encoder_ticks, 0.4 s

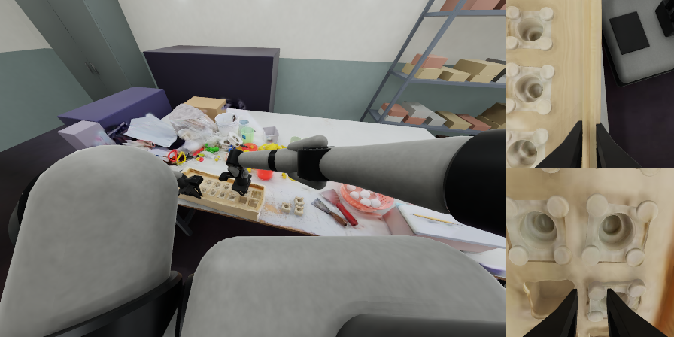R joints -51 -19 -80 -44 29 63 -27, 470 104 74, 0 0 -100, 95 -30 0, 21. L joints -24 52 -30 -64 -1 -37 -80, 443 309 82, -18 -54 -82, -95 30 1, 9. Torso joints 695. Base. Camera 63 58 664, 70 -1 -72, -1 -100 0
1463,1834,1141,1550,2379,2768,1737,21,1774,2643,1711,1323,2031,1623,1139,9,695,0,0,2048

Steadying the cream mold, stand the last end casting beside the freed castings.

1472,1818,1140,1576,2364,2760,1733,15,1774,2643,1711,1323,2031,1623,1139,0,695,0,0,2048
